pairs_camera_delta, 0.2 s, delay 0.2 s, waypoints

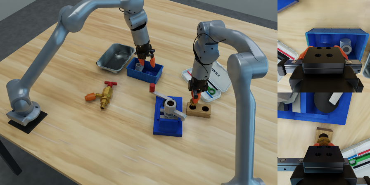R 222 25 1040, 0 68 74, 0 -74 68, 20. L 41 -125 1167, 21 65 73, -88 -20 43, 45. Camera 863, 0 -68 -74

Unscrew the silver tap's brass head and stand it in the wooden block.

R: position x=+0 y=+4 z=+4 rotation rx=-0.1 ry=+0.2 rz=+0.2 grip=-20 | L: position x=+0 y=+0 z=+0 rotation rx=+0.3 ry=-0.1 rz=+0.3 grip=+1
